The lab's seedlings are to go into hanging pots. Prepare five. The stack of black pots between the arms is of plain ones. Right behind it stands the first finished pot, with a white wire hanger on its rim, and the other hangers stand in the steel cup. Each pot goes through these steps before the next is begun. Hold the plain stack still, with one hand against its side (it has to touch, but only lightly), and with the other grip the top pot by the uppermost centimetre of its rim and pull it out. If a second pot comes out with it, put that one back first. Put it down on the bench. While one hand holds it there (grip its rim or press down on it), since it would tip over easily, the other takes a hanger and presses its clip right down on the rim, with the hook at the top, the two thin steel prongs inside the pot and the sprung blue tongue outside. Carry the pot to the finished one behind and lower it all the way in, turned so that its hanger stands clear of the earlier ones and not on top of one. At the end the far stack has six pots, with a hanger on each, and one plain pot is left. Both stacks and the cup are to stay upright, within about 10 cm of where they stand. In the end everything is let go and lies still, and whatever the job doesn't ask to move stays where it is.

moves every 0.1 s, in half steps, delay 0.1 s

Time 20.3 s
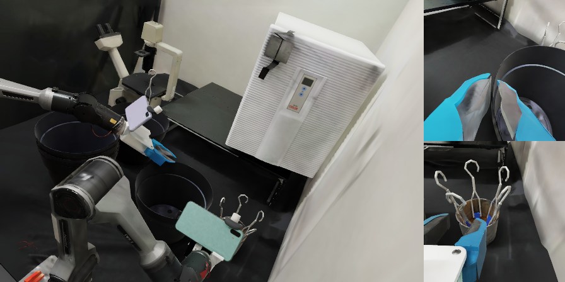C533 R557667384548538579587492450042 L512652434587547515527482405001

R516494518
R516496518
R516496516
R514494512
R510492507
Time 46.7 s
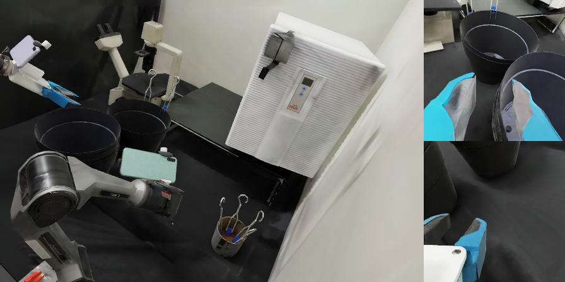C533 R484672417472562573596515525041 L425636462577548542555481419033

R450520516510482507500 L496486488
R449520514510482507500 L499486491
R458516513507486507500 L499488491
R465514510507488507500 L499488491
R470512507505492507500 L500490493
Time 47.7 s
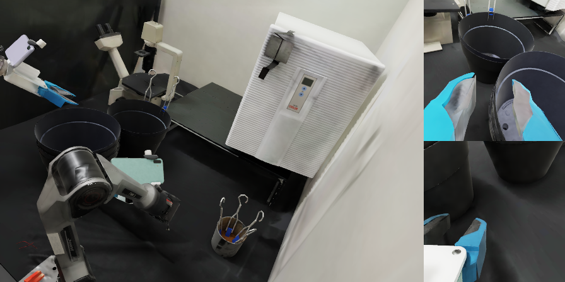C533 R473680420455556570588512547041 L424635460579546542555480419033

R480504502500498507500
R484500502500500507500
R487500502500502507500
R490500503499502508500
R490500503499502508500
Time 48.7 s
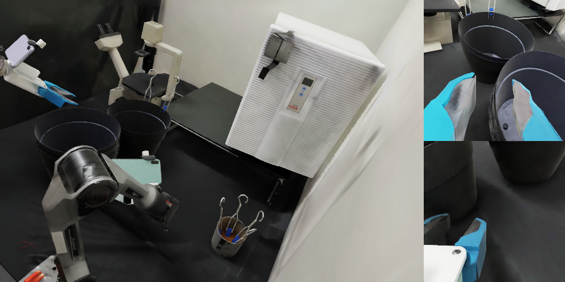C533 R470681421453554569586513549041 L424635460579546542555480419033

hold
hold
R487498502 L500504500
R479498505 L500508500
R480498507 L500508500
R490498510 L501510502
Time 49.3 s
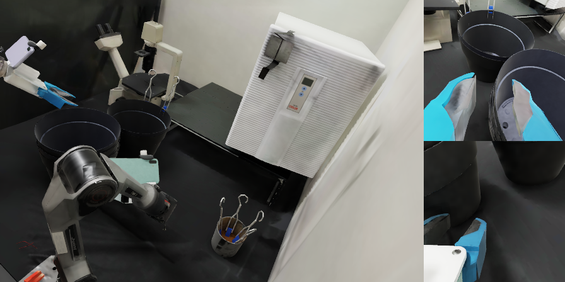C533 R467681421451554568585516549041 L423636459578547541554480418033

R495498511 L501510504
R497500510 L502510506
R500500507 L502504506
R500498507 L500502507
R499498508 L500502507
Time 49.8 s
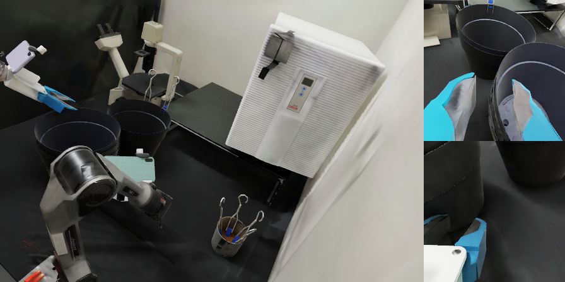C533 R464681422451554568586516549041 L423639458578547540554480418033

R497496507 L500502507
R499496506 L500498507
R502496503 L500494507
R501494502 L500494507
R501494502 L500492507
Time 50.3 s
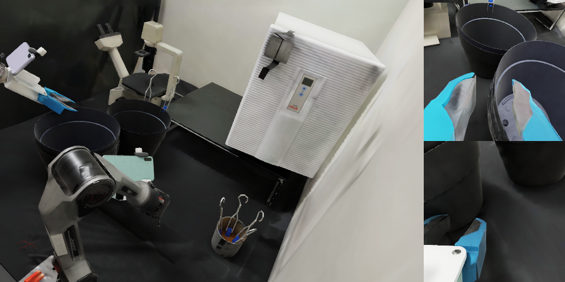C533 R464681423451554569586515549041 L424640458579547540554480418033

R501494502 L500494507
R501496502 L501494504
R501496502 L500496503
R501496502
hold
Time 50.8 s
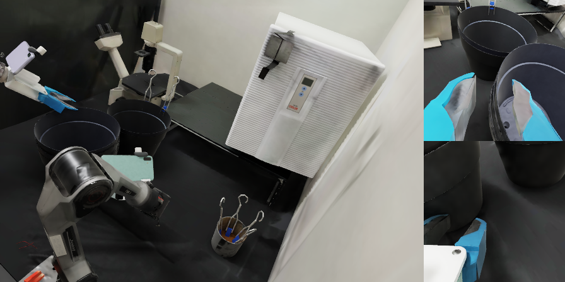C533 R464681423452554569586514549041 L424640459579546541554480418033

hold
hold
L500500500500500500467
L498500501500500500467
L498500501500500500482
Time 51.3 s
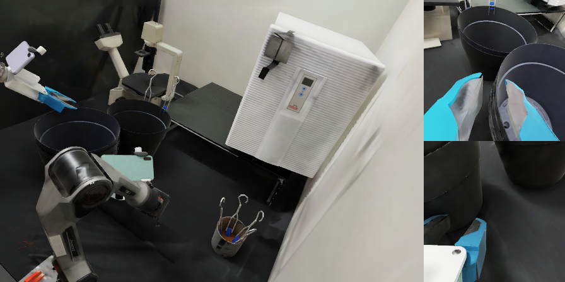C533 R464681423452554569586514549041 L424640459579546541554480418010

hold
R498500501 L500496500
L500490497
R497500502 L500474497
L500456497
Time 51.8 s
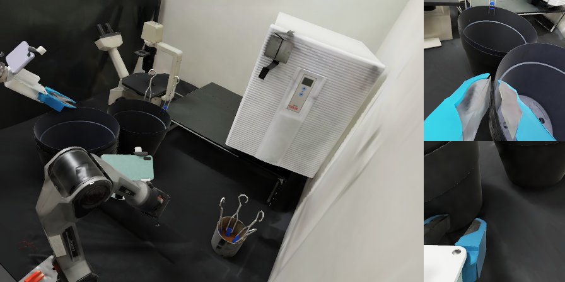C533 R464681423452554569586514549041 L423639459578546541555480419002

R500502503 L502430496
R500502503 L504416495
L504440495
L504446495497502500499
R498502501 L504442495
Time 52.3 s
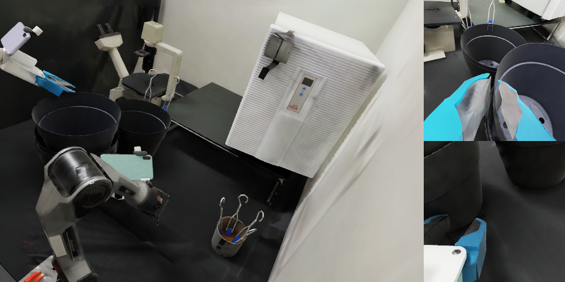C533 R463681423452554569586514549041 L423625459579544543555482418002

L501428494
L498418497499500498499
L496422498
L499434498499500498499
L500452500
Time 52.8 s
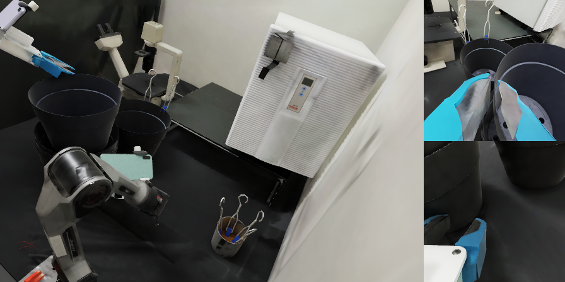C533 R463681424452554569586514549041 L422608458580542543554482417002

R497502500 L501464502
L501472502497498500499
L500476503
L502480503
R499500498501500502500 L504482502
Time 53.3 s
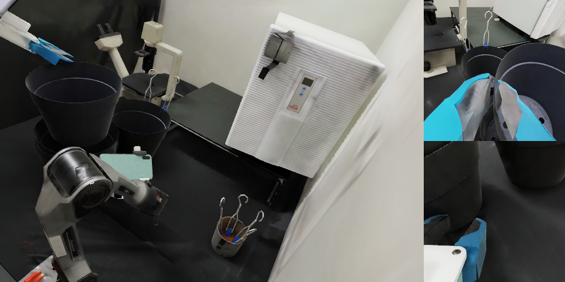C533 R463681424452554569586514548041 L421599458580542543554482418002

L506486501
L506486501497500500499
L506486501
L506488501
L504492502
